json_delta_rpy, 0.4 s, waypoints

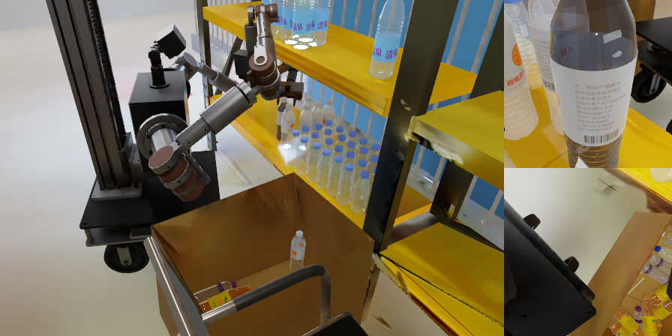R 309 6 777, 9 11 -99, 76 -65 0, 65. L 508 342 568, -33 -92 -22, -94 34 -2, 72. Camera 109 -1308 1332, 11 82 -56, 99 -14 0

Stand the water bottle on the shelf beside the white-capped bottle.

{"right": {"position": {"x": -0.1, "y": 0.0, "z": -0.1}, "rotation": {"roll": -0.1, "pitch": 0.0, "yaw": -0.1}, "grip": 0.92}, "left": {"position": {"x": 2.0, "y": 5.0, "z": 4.3}, "rotation": {"roll": -0.2, "pitch": -0.1, "yaw": -0.2}}}
